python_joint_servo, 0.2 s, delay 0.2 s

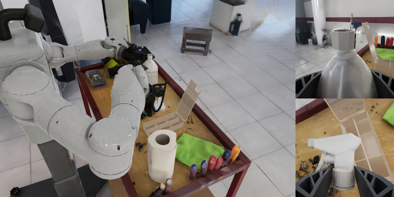R joints -5 -26 -6 -125 151 3 -60, 412 -120 127, 45 23 -86, -22 -91 -36, 30. L joints 70 -50 -74 -78 -36 4 -53, 539 158 143, 53 -84 -14, -84 -54 0, 68. Camera 81 -784 810, 33 69 -65, 90 -43 0
right.servo_j([-0.091, -0.458, -0.101, -2.180, 2.630, 0.055, -1.044])
right.gripper.move(0.030)
left.servo_j([1.228, -0.877, -1.286, -1.363, -0.629, 0.073, -0.933])
left.gripper.move(0.068)

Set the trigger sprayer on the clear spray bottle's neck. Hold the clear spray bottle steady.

right.servo_j([-0.088, -0.439, -0.092, -2.232, 2.601, 0.009, -1.028])
right.gripper.move(0.000)
left.servo_j([1.175, -0.885, -1.259, -1.302, -0.625, 0.056, -1.004])
left.gripper.move(0.027)
